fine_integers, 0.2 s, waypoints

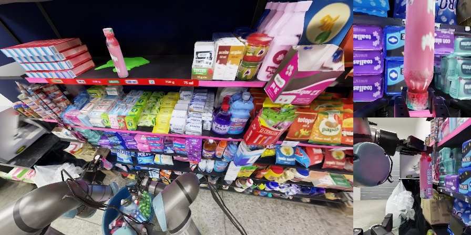R 291 432 898, 14 99 0, 99 -14 0, 87. L 356 637 1057, 98 20 -9, -20 98 0, 33. Camera 80 -16 1773, 69 16 -70, 15 -99 -8
29073,43223,89753,-13103,-11401,-13094,8718,35619,63708,105664,-1614,16548,1523,3298

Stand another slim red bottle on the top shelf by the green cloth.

29049,43198,89758,-13113,-11379,-13078,8759,40229,67546,112654,-1616,16542,1519,17
